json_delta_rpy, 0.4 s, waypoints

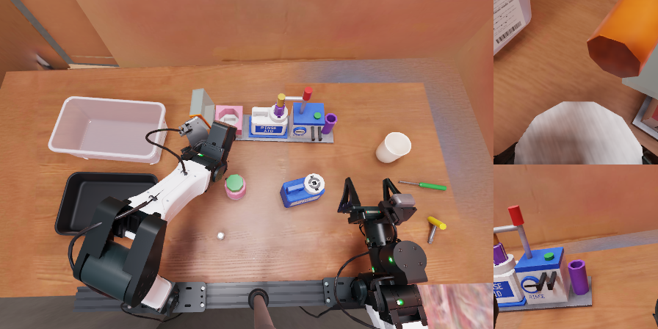R 241 -243 194, 100 1 -3, 0 -99 -16, 93. L 403 172 81, 62 33 -71, 49 -87 2, 60. Camera 68 36 801, 35 0 -94, -3 -100 -1

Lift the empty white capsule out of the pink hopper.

{"right": {"position": {"x": 0.0, "y": -0.1, "z": 0.2}}, "left": {"position": {"x": -9.6, "y": 2.1, "z": -23.6}, "rotation": {"roll": 1.0, "pitch": 1.3, "yaw": -0.6}, "grip": 0.20}}
